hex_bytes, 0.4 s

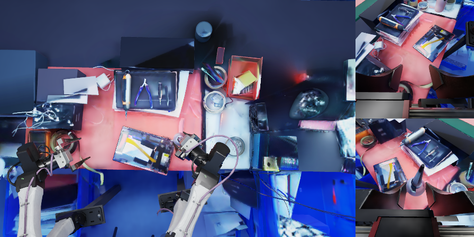R 10 1118 -1, -69 35 64, 68 -2 73, 54. L -375 1125 -40, 83 36 44, 45 5 -89, 79. Camera 1273, 0 100 7, 100 0 0

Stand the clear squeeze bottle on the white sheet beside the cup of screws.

6ABBB04F635D80B9B8DB08237D17258F07987A613D
